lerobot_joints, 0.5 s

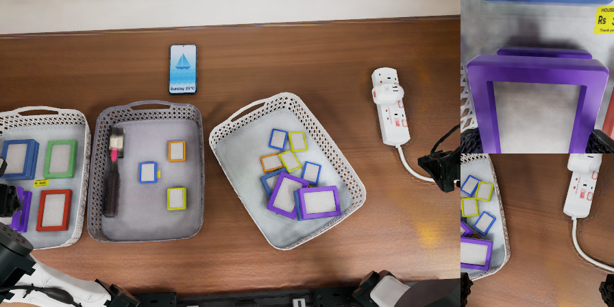R joints -48 77 80 -79 -33 -55, 241 -373 261, 53 23 -82, 25 -96 -11, 88. L joints 51 113 79 -52 0 52, 235 544 54, 5 5 -100, 0 -100 -5, 65. Camera 16 28 905, 36 -1 -93, -4 -100 -1
{"right_j1.pos": -47.9, "right_j2.pos": 77.2, "right_j3.pos": 80.0, "right_j4.pos": -79.4, "right_j5.pos": -33.1, "right_j6.pos": -55.4, "right_grip.pos": 100, "left_j1.pos": 50.7, "left_j2.pos": 113.0, "left_j3.pos": 78.8, "left_j4.pos": -51.5, "left_j5.pos": 0.0, "left_j6.pos": 51.5, "left_grip.pos": 75}

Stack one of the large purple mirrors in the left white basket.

{"right_j1.pos": -47.9, "right_j2.pos": 77.2, "right_j3.pos": 80.0, "right_j4.pos": -79.4, "right_j5.pos": -33.1, "right_j6.pos": -55.4, "right_grip.pos": 100, "left_j1.pos": 50.7, "left_j2.pos": 116.3, "left_j3.pos": 79.0, "left_j4.pos": -50.9, "left_j5.pos": 0.0, "left_j6.pos": 51.5, "left_grip.pos": 68}
